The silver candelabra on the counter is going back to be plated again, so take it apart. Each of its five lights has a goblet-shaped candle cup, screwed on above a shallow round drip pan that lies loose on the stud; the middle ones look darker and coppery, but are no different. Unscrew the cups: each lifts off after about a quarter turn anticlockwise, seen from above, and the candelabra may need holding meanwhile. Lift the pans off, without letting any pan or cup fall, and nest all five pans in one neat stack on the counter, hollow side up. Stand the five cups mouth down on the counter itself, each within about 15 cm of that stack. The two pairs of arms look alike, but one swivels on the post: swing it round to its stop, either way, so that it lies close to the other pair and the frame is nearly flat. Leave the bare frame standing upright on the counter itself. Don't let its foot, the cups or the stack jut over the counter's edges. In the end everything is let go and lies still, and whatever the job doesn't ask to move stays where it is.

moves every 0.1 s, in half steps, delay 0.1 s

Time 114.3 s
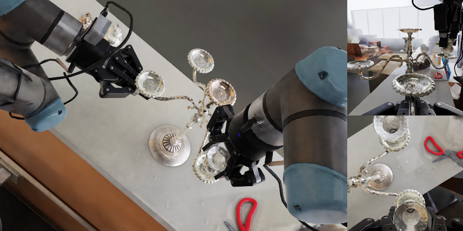C557 R577655312500600500542500409051 L552672351592524469468500405008

R500488500500430500490
R500488500500430500490
R500480500500448500490 L500500500500500500540
R500472500500464500490 L500500500500500500540
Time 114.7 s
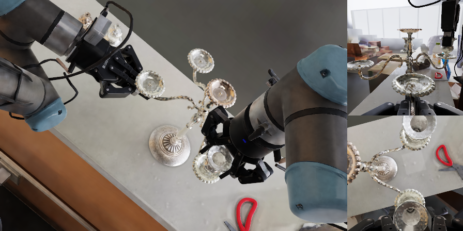C557 R577655312500600500567500426051 L552672351592524469468500405008

R501464502500480500490 L500500500500500500540
R501460502500490500490 L498500501500500500540
R501458502 L489496504500500500540
R500458500 L479494508500500500533
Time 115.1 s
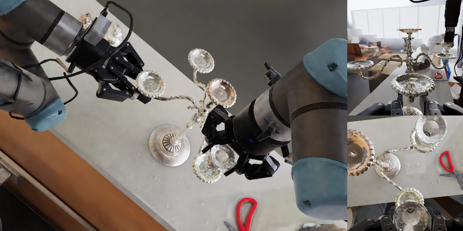C557 R577651312500600500575500434051 L552672351592524469468500405037

R500460500 L470492511500500500517
R500464500 L466490510500500500515
R500466500 L466490510500500500512
R500470500 L467490510500500500505
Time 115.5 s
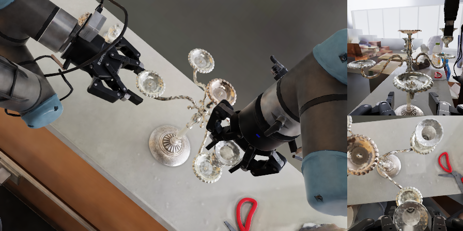C557 R577647312500600500575500434051 L550671352592524469468500405060

R500474500 L473492508
R500476500 L475492507
R500478500 L477492506
R501478502 L479492506
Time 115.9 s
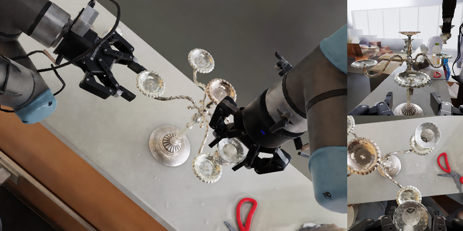C557 R577644312500600500575500434051 L546670353592524469468500405062

R501480502 L481494507
R501482502 L483494506
R500484500 L485494505
R500484500 L484494504
